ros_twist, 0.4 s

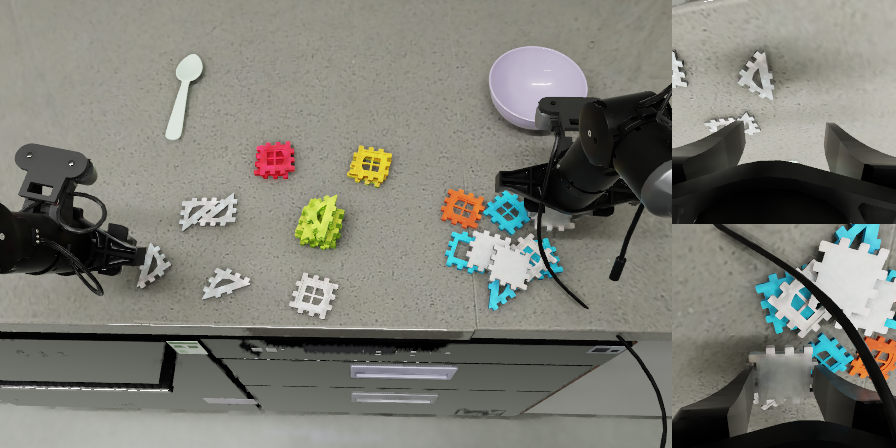R 357 -254 55, 16 4 -99, 7 100 5, 47. L 288 299 90, 43 -13 -89, 19 98 -5, 62. Camera 4 -5 715, 45 4 -89, 2 -100 -3

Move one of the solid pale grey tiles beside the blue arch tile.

right_twist: {linear: {x: -0.043, y: 0.129, z: 0.001}, angular: {x: 0.04, y: 0.07, z: 0.01}}
right_gripper: {position: 0.002}
left_twist: {linear: {x: 0.000, y: 0.000, z: 0.000}, angular: {x: 0.00, y: 0.00, z: 0.00}}
left_gripper: {position: 0.062}
